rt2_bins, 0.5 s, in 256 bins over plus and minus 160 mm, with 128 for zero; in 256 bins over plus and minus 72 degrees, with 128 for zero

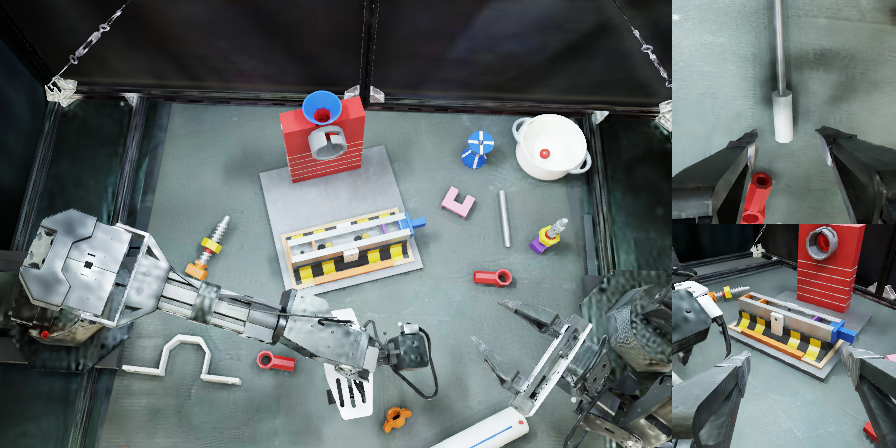R -22 -186 162, 60 80 -6, 80 -60 3, 60. L -84 28 36, -1 4 -100, -98 -22 0, 38. Camera -180 24 943, 36 2 -93, 5 -100 0

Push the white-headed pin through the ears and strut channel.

0 128 128 128 128 128 128 0 127 126 117 127 129 127 93
